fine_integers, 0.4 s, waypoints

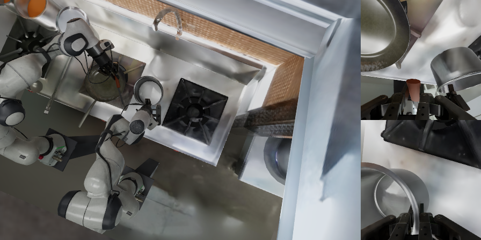R 525 -201 159, 36 16 -92, -84 -37 -39, 12. L 587 44 233, -35 -53 -77, 61 -76 24, 23. Camera 470 -450 1383, 5 3 -100, 44 -90 0
52456,-20144,15893,-23350,15266,-3100,1194,58736,4400,23280,24983,7628,-7253,2259

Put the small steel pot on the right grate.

51856,-20241,16755,-23329,15528,-3024,18,58739,4405,23279,24993,7621,-7245,0
